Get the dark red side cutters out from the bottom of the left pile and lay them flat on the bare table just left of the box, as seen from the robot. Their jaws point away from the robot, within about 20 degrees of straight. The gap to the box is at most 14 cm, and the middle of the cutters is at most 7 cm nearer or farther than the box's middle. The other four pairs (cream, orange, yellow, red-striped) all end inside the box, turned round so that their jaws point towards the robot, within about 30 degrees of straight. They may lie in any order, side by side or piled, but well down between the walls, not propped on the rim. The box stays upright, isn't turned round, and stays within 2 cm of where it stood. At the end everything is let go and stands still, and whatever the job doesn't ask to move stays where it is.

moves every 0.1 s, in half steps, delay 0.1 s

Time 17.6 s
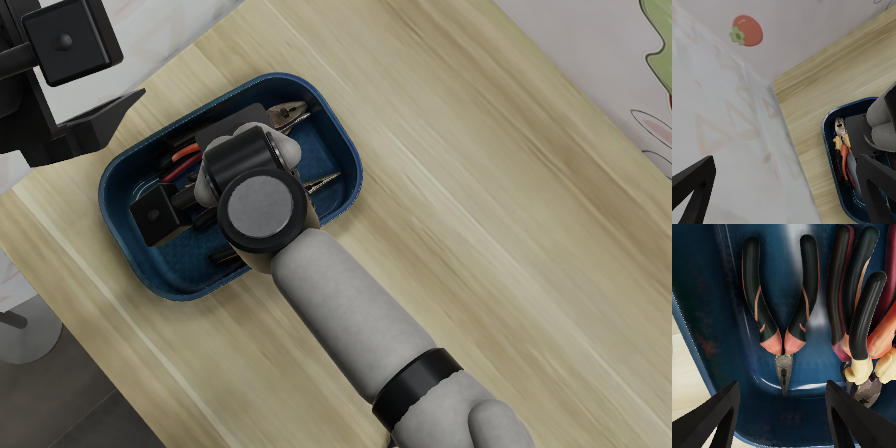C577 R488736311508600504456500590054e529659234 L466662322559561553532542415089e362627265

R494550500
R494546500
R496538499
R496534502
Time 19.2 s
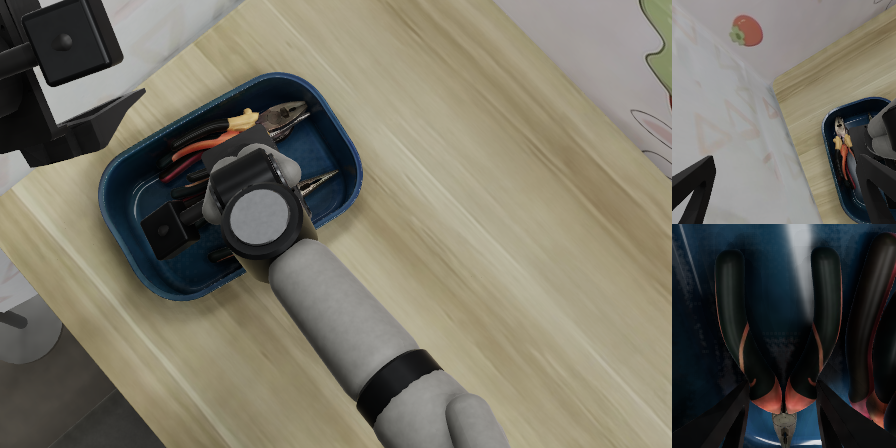C577 R487750311508600504455500589041e526665235 L466662322559561553532542415089e362627265

R505414504500504500490
R508376507500498500490
R523364510503492497490
R556420488501460496490
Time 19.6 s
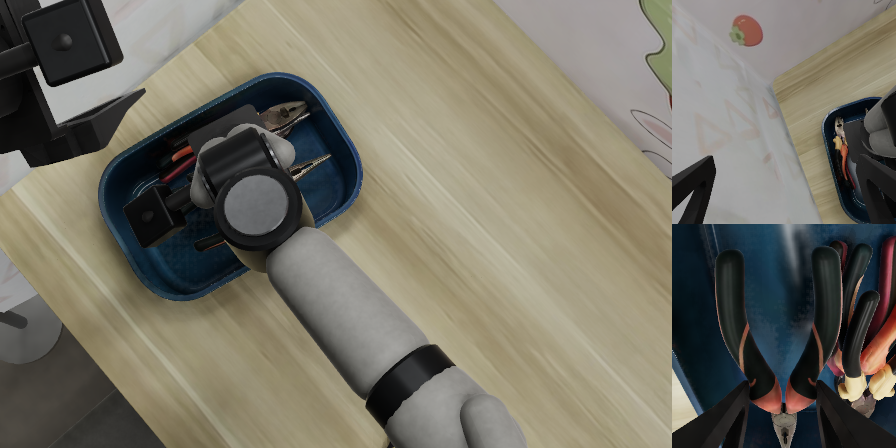C577 R485738312506600505454499589041e528660235 L466662322559561553532542415089e362627265

R590474473501432496490
R615504465498426496490
R618502468500426494490
R602494475503424497490
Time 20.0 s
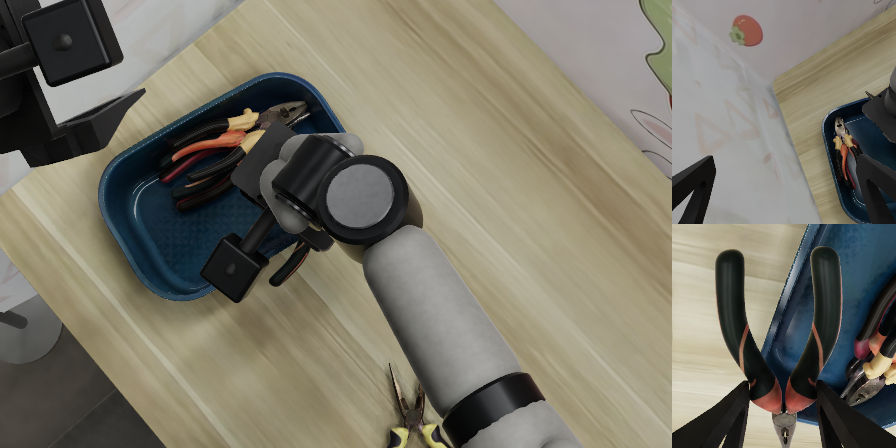C577 R497729306504600506421499562041e534650228 L466662322559561553532542415089e362627265

R590494473502422501490
R582514473500428500490
R576534476500436500490
R534580479499464502490
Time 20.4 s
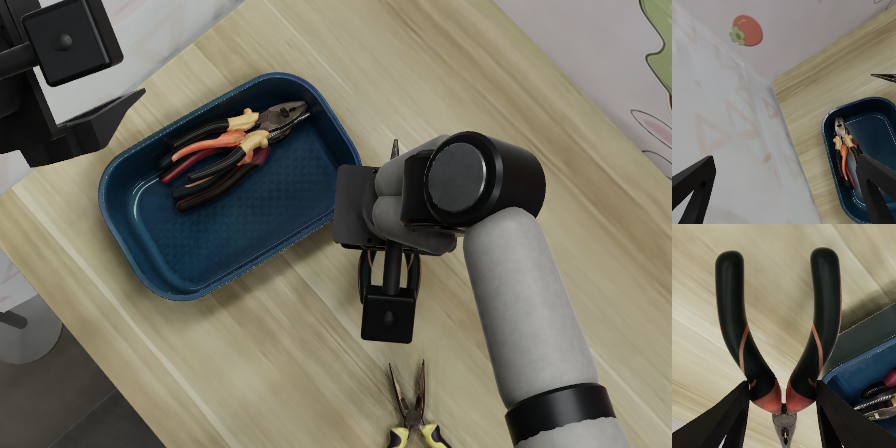C577 R518729302502599511400501504041e535650226 L466662322559561553532542415089e362627265

R501608487499488504490e488566505
R484590500e484536512
R488552508
R498520514
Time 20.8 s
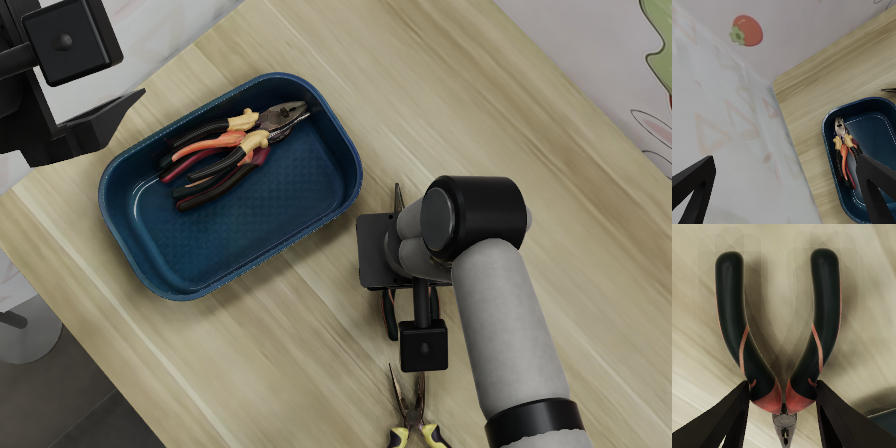C577 R521748297498600507400499494041e534662225 L466662322559561553532542415089e362627265

R498514511
R501508508
R499504504
R499498504
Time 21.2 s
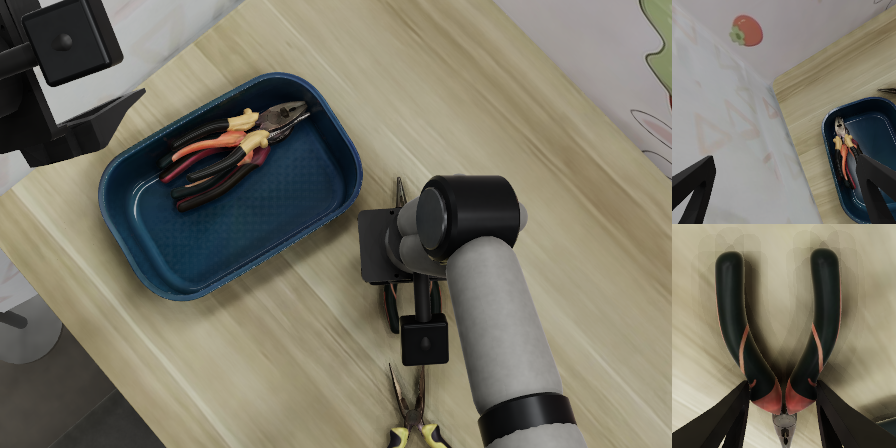C577 R521750299499600509400500494041e534663226 L466662322559561553532542415089e362627265

R498498506
R499498504
R499496504
hold
hold
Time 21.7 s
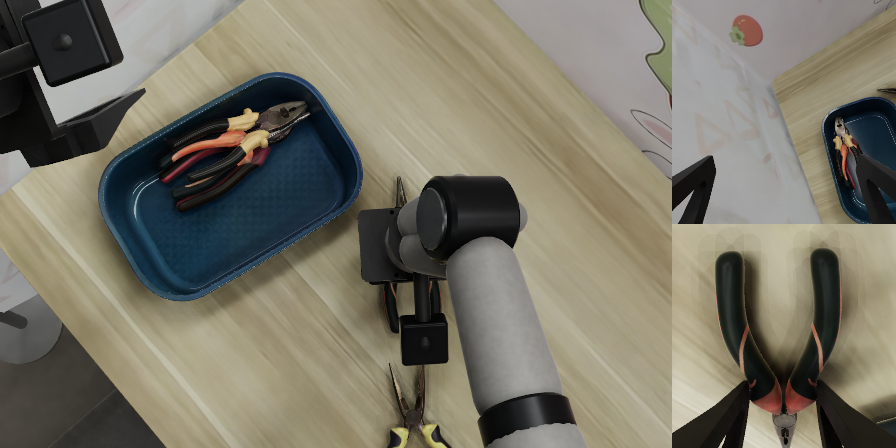C577 R521750299499600509400500494041e534663226 L466662322559561553532542415089e362627265

R500498503500500500515
R502500501500500500515
R500500500500500500514
hold
hold
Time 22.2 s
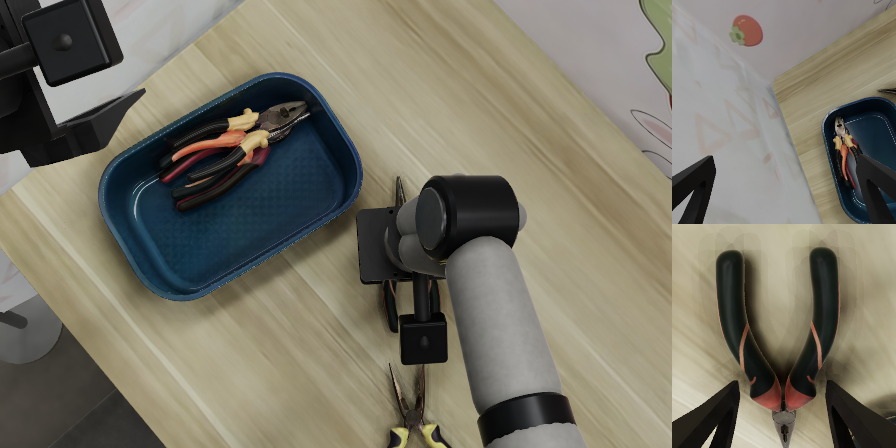C577 R521750299499600510400500494054e534663226 L466662322559561553532542415089e362627265

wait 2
R503462500500508500500
R507424501501514498500
R510438501500542497500
R520472499500570494500
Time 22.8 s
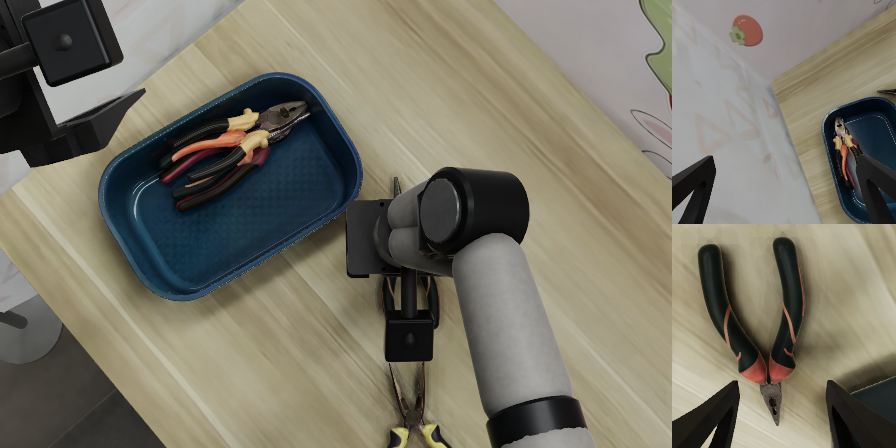C577 R518742300498599510400497502054e535660225 L466662322559561553532542415089e362627265

R517500493497584497500
R509510481494580500500
R506502490497580500500
R501504490497580500500
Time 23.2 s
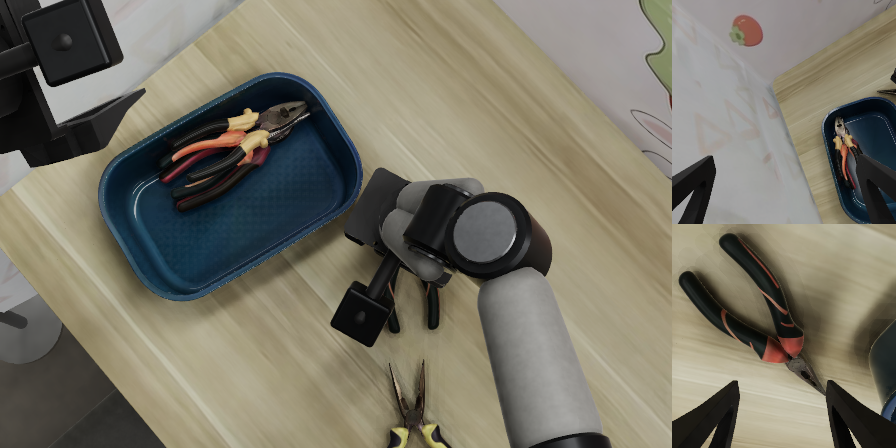C577 R521740301504599510413499549054e538656220 L466662322559561553532542415089e362627265

R499510486496580502500
R498508485496580502500
R495504488497580503500
R491502492497578503500
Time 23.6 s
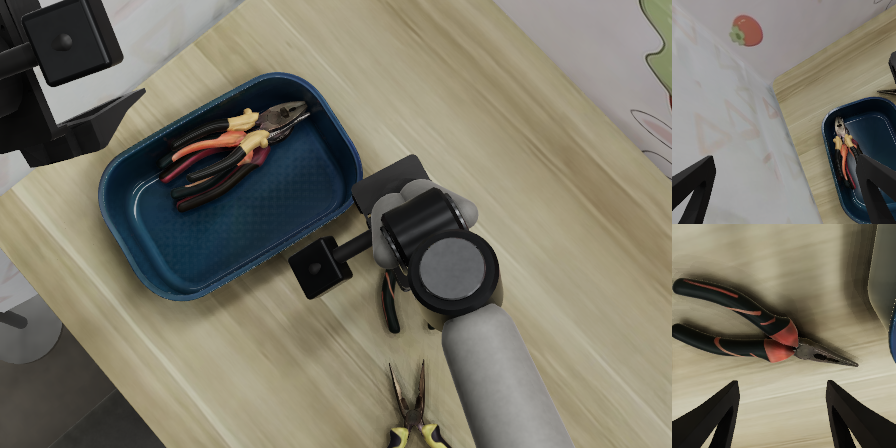C577 R521739301509599506461498592054e539660214 L466662322559561553532542415089e362627265

R491504492497578503500e491516513
R489506491497578503500e487514524
R486500498499578502500
R490498502499578502500
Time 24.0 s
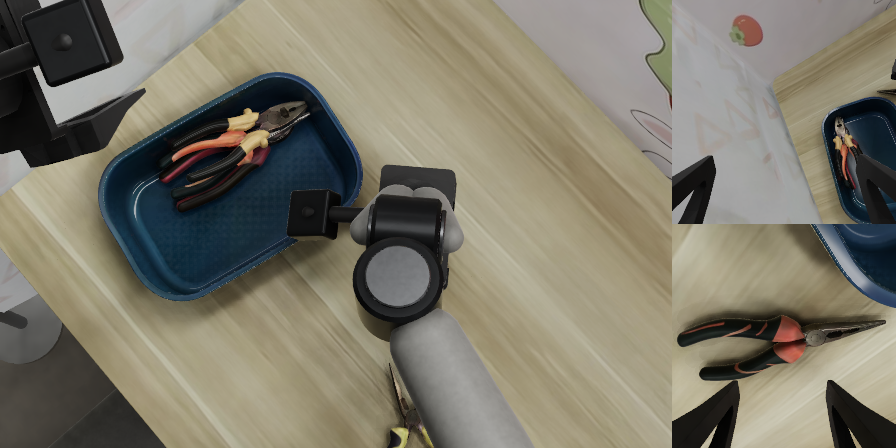C577 R523740299510599500519498598055e537663216 L466662322559561553532542415089e362627265

R489502501499578504500
R493500502500580503500
R495498503500580503500e472510550
R490498505500578503500e470510553
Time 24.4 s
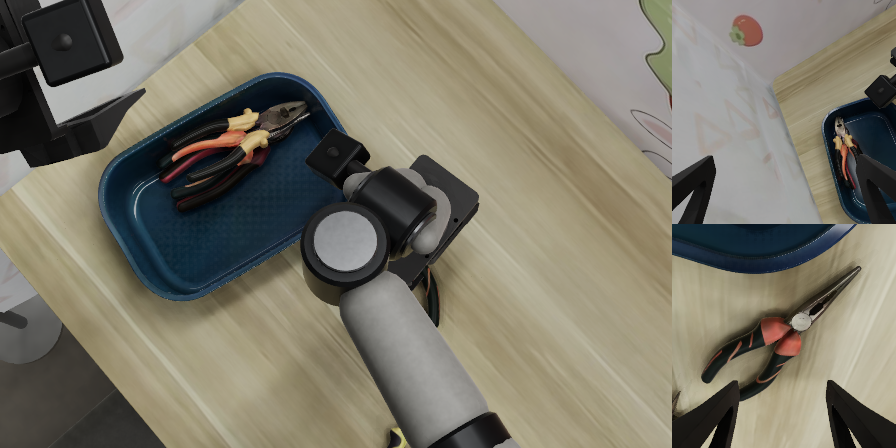C577 R522739299507600495569499572055e533668224 L466662322559561553532542415089e362627265

R492490512502574501500
R496492510503546500500
R499488504501558498500e491462540
R505478510501566496500e490480533
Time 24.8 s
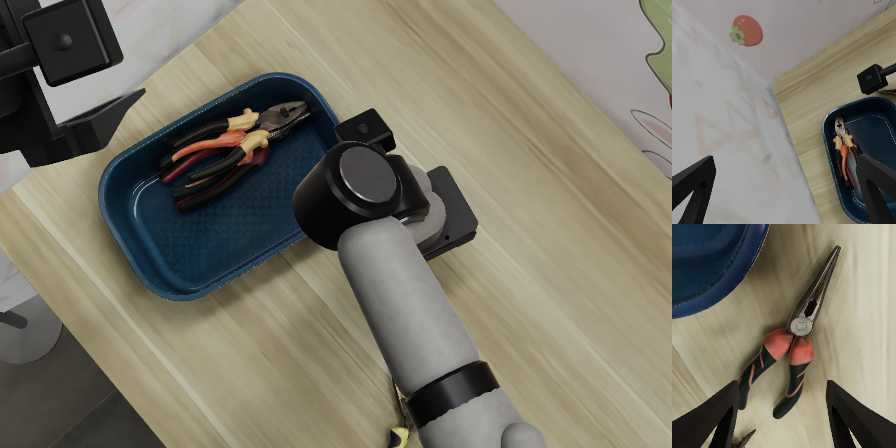C577 R521742298502600492591501543055e530666231 L466662322559561553532542415089e362627265

R499476507500568497500e482406548
R492478503499560502500e478390547
R502472510501554498500e475386544
R520464517502546491500e478410534
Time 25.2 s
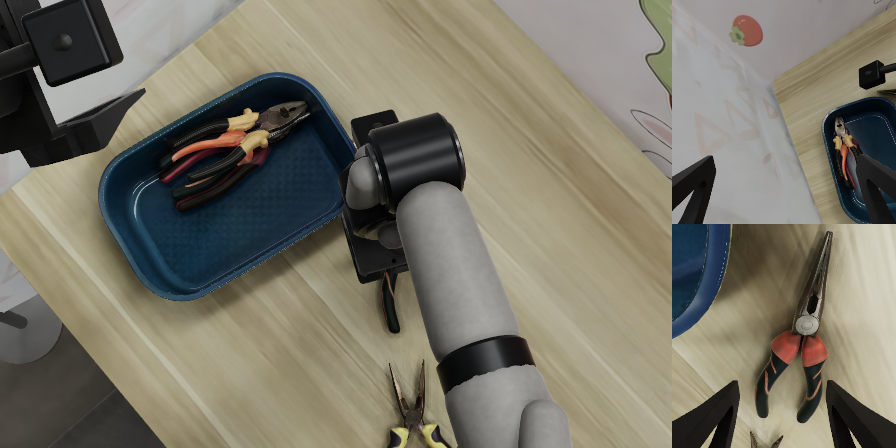C577 R518743297498600490597504523055e528660235 L466662322559561553532542415089e362627265

R528468519505532488500e484444521
R518482513504510493500
R500498503
R497502497
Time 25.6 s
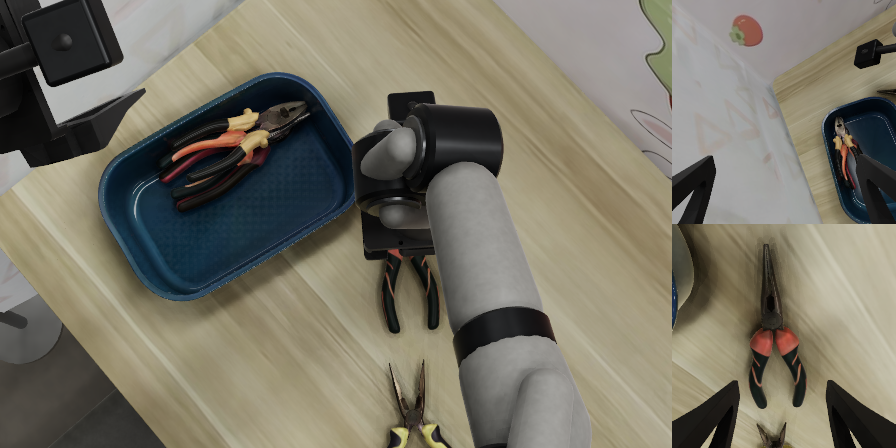C577 R522738300502600493600498506055e526649239 L466662322559561553532542415089e362627265

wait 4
R496514499500498500500
R494528498500496500500
R490544496
R488550495500496503500e481502515
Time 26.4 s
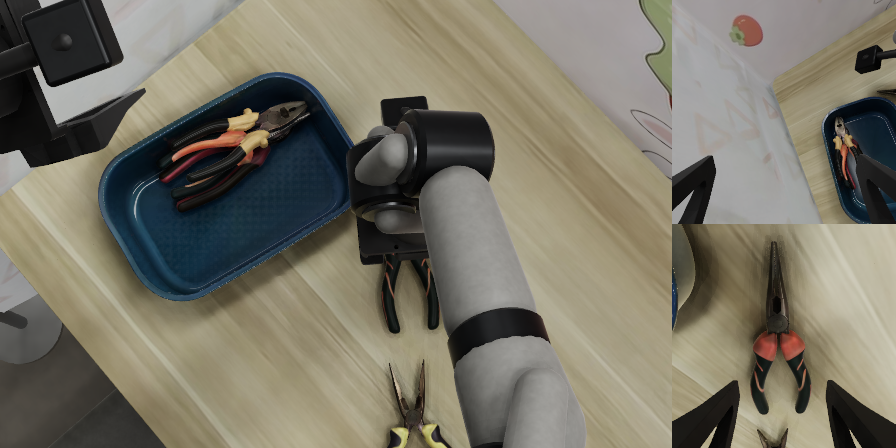C577 R521741299502600492600499508055e525650240 L466662322559561553532542415089e362627265

R494544498e479494518
R502528504
R505516510
R507514504
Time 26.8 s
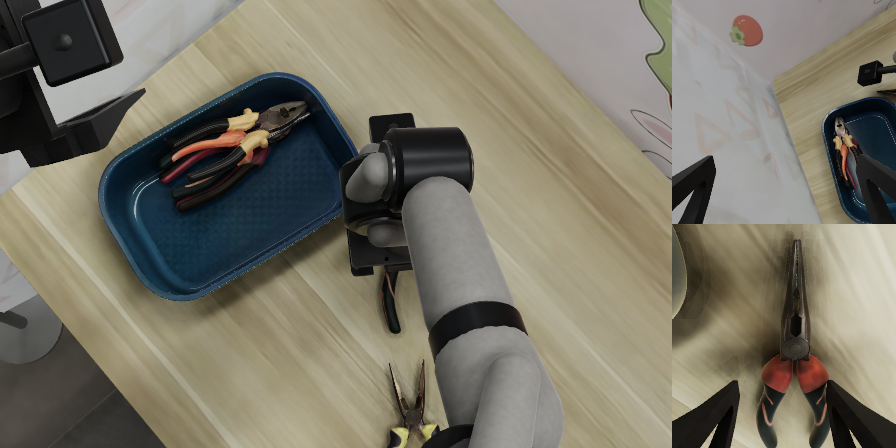C577 R519749298500600492600501510055e523652242 L466662322559561553532542415089e362627265

R505508504e491494508
R500504503e492492506
R500498503
R503494508
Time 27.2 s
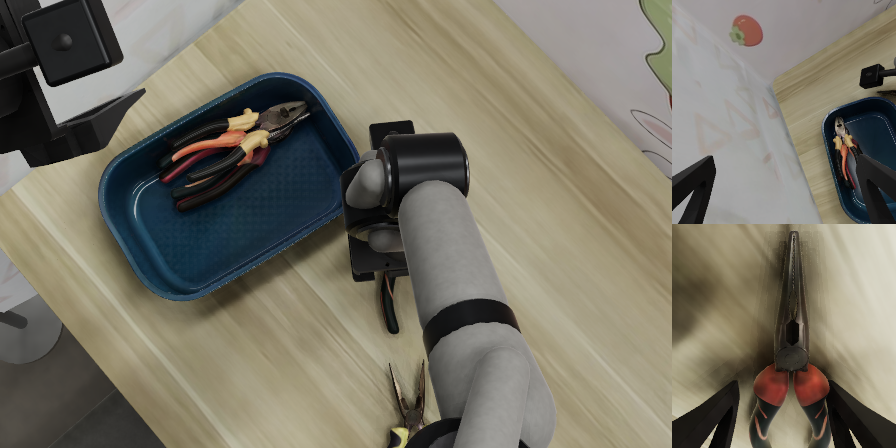C577 R519752297500600491599501510055e521652243 L466662322559561553532542415089e362627265

R503496508
R502496507
R503496505
R505498504
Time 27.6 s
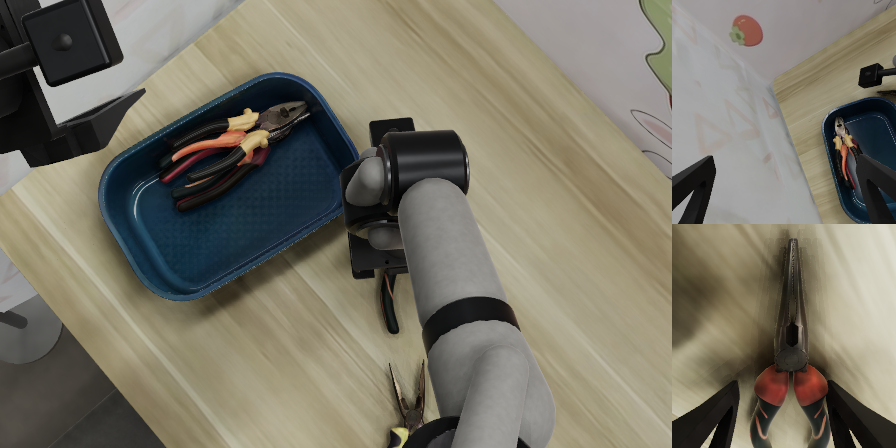C577 R519752298500600491600501510055e521652243 L466662322559561553532542415089e362627265

R503498503
hold
hold
hold
R500500500501502498460
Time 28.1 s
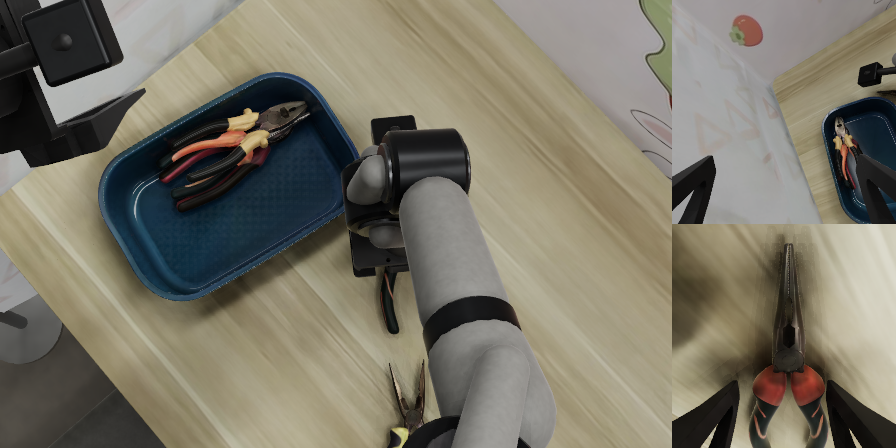C577 R519751298500600492600501510055e521652243 L466662322559561553532542415089e362627265

R500500500501502498460
R498500499500500500460
R498500499500498500460
R500502497500500500460
